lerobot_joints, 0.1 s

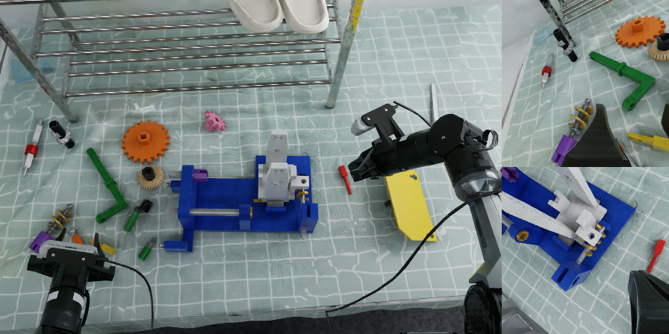R joints -2 87 -67 33 64 -44, 327 -213 168, 23 44 -87, 51 -81 -27, 0. L joints 15 37 -1 46 -13 -21, 228 319 118, 90 10 -43, -10 -90 -42, 52. Camera -8 -1 899, 43 -1 -90, -5 -100 -1
{"right_j1.pos": -2.5, "right_j2.pos": 87.2, "right_j3.pos": -67.3, "right_j4.pos": 32.9, "right_j5.pos": 64.2, "right_j6.pos": -44.2, "right_grip.pos": 0, "left_j1.pos": 15.5, "left_j2.pos": 36.8, "left_j3.pos": -0.6, "left_j4.pos": 45.9, "left_j5.pos": -13.5, "left_j6.pos": -21.2, "left_grip.pos": 54}

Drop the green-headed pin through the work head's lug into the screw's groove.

{"right_j1.pos": -4.0, "right_j2.pos": 79.2, "right_j3.pos": -63.1, "right_j4.pos": 26.3, "right_j5.pos": 60.6, "right_j6.pos": -34.9, "right_grip.pos": 0, "left_j1.pos": 25.8, "left_j2.pos": 43.7, "left_j3.pos": -1.9, "left_j4.pos": 75.0, "left_j5.pos": -26.4, "left_j6.pos": -41.4, "left_grip.pos": 50}
